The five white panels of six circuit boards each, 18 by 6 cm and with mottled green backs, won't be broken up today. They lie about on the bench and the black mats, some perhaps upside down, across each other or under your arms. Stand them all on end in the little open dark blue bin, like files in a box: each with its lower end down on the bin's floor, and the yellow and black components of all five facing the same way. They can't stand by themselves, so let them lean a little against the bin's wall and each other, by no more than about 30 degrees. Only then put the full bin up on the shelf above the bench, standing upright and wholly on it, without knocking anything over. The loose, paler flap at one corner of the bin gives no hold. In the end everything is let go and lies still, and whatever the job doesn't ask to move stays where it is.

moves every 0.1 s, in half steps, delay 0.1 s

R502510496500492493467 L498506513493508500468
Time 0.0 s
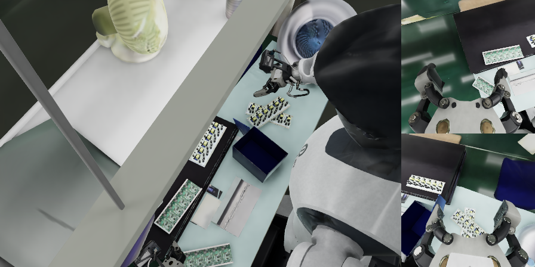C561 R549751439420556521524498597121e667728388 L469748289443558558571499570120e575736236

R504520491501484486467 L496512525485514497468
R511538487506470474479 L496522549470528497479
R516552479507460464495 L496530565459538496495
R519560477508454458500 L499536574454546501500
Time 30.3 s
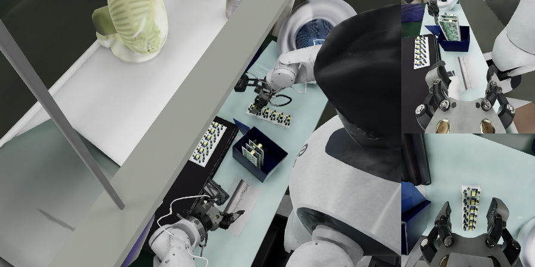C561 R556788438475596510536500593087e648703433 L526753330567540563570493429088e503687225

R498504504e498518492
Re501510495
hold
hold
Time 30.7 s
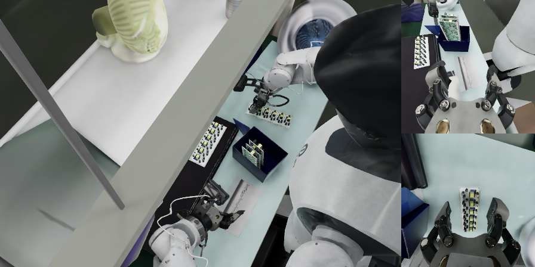C561 R556788438476597511537499593087e647706432 L526753330567540563570493429088e503687225

hold
R500516500
R498530501
R497538499
R496538500
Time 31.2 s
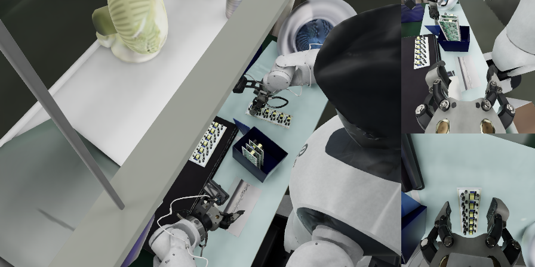C561 R556793439476597510537499593087e646708431 L526753330567539563570493429088e503687225

R496524500498502501493
R497512499500502500493
R496504500500500500460
R497500499500500500460
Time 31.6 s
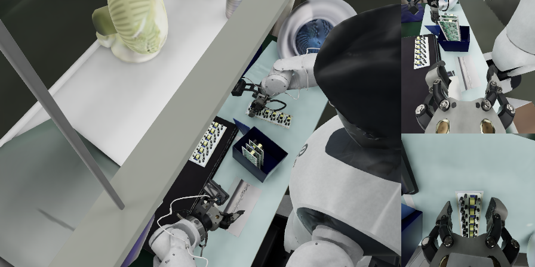C561 R555797439476597510538499593069e645711430 L526753330567539563570493429088e503687225

R498498501500500500460
R500500500500500500460
R500500500500500500460
R500500500500500500460
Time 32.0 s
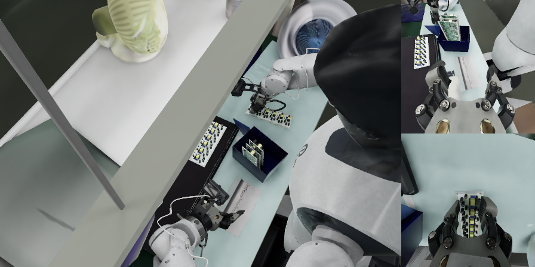C561 R555797439476597510538499592044e645711430 L526753330567539563570493429088e503687225

R500490500500500500460
R500482500
R493456492499492510490
R489436481498482520490
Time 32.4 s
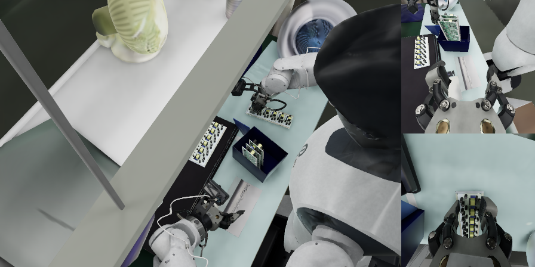C561 R555793437473596509536502593044e647706432 L526753330567539563570493429088e503687225

R485424458497470530490
R482422437494462538490
R486422425494460541490
R493426421494460538490
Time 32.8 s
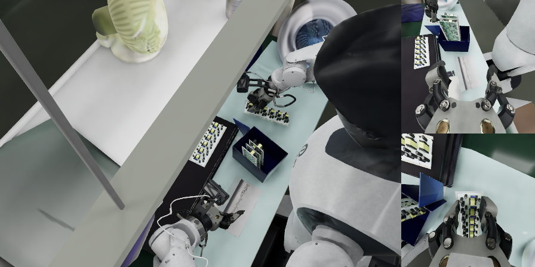C561 R548775426445584495511513599044e650685435 L526753330567539563570493429088e503687225

R502428420493460536490
R505424421491464540490
R505416425490468543490
R508414426490468543490
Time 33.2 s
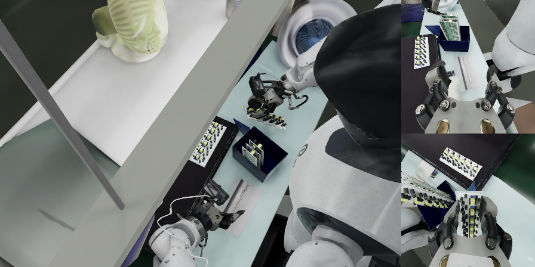C561 R547758409426562472478518596044e645660437 L526753330567539563570493429088e503687225

R509414428488468544490
R509412428487468545490
R512416428486468547490
R513422427484468548490
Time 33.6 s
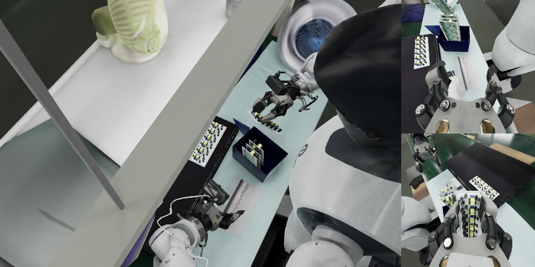C561 R549739393420531448450513586044e647658435 L526753330567539563570493429088e503687225

R514448432483472550490
R512470437483474550490
R509494456484480537490
R506504474487488526490
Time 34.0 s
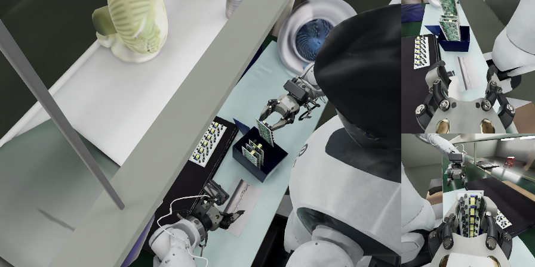C561 R552731380427498431431502572044e650671437 L526753330567539563570493429088e503687225

R499504491494496513490
hold
hold
hold
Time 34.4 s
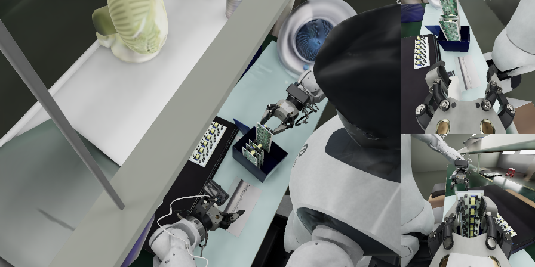C561 R552732378429492430430500571044e651681436 L526753330567539563570493429088e503687225

hold
R503516501
R504532502
R505552504
R505568504
R505572504
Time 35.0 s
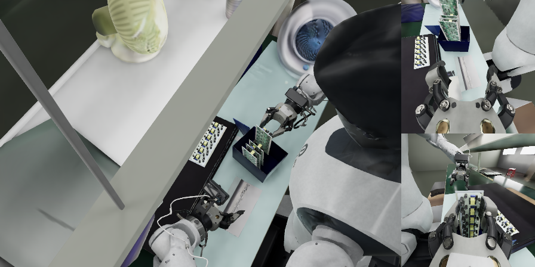C561 R553741379429493430429499571044e652688435 L526753330567539563570493429088e503687225

R503566505
R502554503
R502546503
R499534503
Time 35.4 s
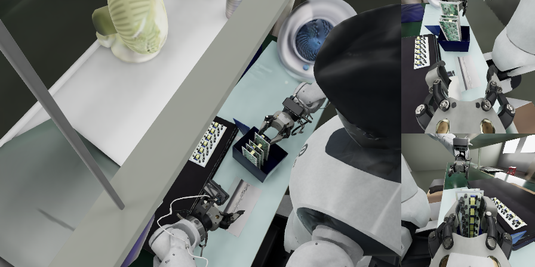C561 R554753380429492430430500571044e653699432 L526753330567539563570493429088e503687225

R499526503
R500514500
R500510500
R500504500500498500536
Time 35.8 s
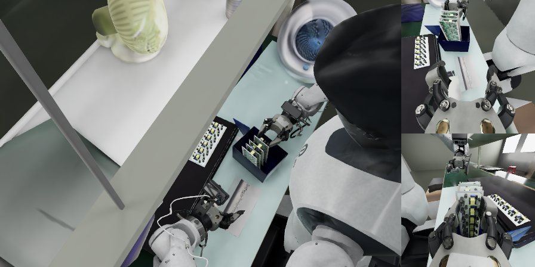C561 R554757380429492430430500571044e652703431 L526753330567539563570493429088e503687225

R500502500500498500536
R500502500502500499531
R500502500500500500512
hold
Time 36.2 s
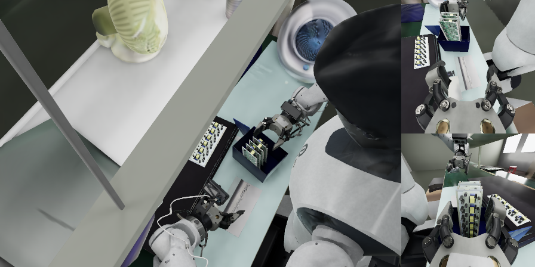C561 R554757380429492430429500571079e652703430 L526753330567539563570493429088e503687225

hold
hold
hold
R506498506
R512498512
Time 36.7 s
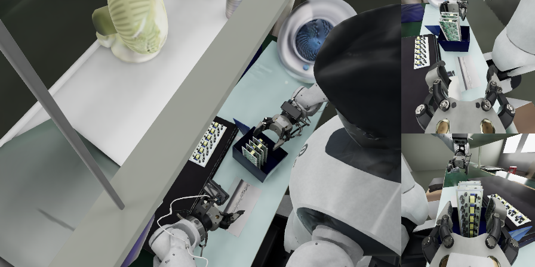C561 R554757380429492430429500571079e652702431 L526753330567539563570493429088e503687225

R526500529503500498500
R538500541
R513508557521498488508
R483514566536496479508
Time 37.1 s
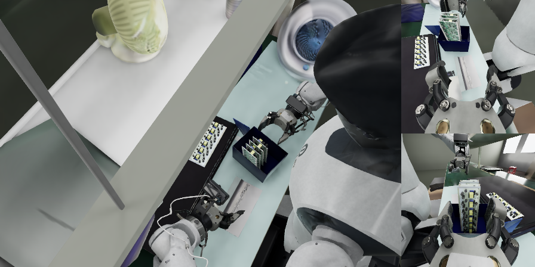C561 R559758388430499429429499570082e652697433 L526753330567539563570493429088e503687225

R444508567545494478505
R421510560550496478500
R404508549549496481500
R397510537548494479500
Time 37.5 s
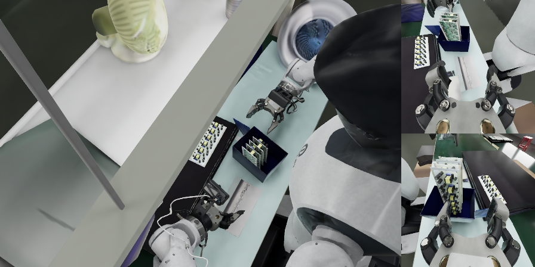C561 R546764400436538433425490565086e648695435 L526753330567539563570493429088e503687225

R389514523545492481500
R385514514540490481500
R391518508534486478500
R398520504530482476500
